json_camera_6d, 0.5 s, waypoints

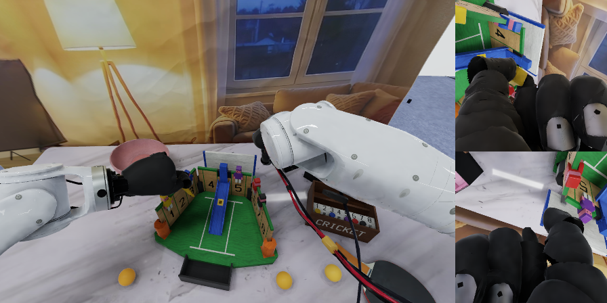R 108 13 551, 2 72 69, -34 65 -67, 23, tips -54 -114 190, -44 -145 199, -50 -116 104, -25 -109 113, -14 -106 107. L -129 65 497, 20 26 95, 83 -56 -2, 14, tips -16 125 205, -5 135 201, -23 116 122, -2 109 119, 11 106 111. Camera 619, -2 -72 -69
{"right": {"position": [0.108, 0.013, 0.551], "rotation": [0.939, 0.224, -0.262, -0.344, 0.653, -0.675], "gripper": 0.023, "thumb": [-0.054, -0.114, 0.190], "index": [-0.044, -0.145, 0.199], "middle": [-0.050, -0.116, 0.104], "ring": [-0.025, -0.109, 0.113], "little": [-0.014, -0.106, 0.107]}, "left": {"position": [-0.129, 0.065, 0.497], "rotation": [-0.523, -0.788, 0.324, 0.829, -0.559, -0.019], "gripper": 0.014, "thumb": [-0.016, 0.125, 0.205], "index": [-0.005, 0.135, 0.201], "middle": [-0.023, 0.116, 0.122], "ring": [-0.002, 0.109, 0.119], "little": [0.011, 0.106, 0.111]}}

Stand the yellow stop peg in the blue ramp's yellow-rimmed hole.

{"right": {"position": [0.108, 0.012, 0.551], "rotation": [0.939, 0.222, -0.263, -0.343, 0.654, -0.674], "gripper": 0.025, "thumb": [-0.054, -0.115, 0.189], "index": [-0.043, -0.145, 0.199], "middle": [-0.050, -0.116, 0.104], "ring": [-0.025, -0.109, 0.113], "little": [-0.014, -0.106, 0.107]}, "left": {"position": [-0.046, 0.067, 0.546], "rotation": [-0.018, -0.983, 0.181, 0.992, -0.040, -0.121], "gripper": 0.000, "thumb": [-0.016, 0.125, 0.205], "index": [-0.005, 0.135, 0.201], "middle": [-0.023, 0.116, 0.122], "ring": [-0.002, 0.110, 0.119], "little": [0.011, 0.106, 0.111]}}
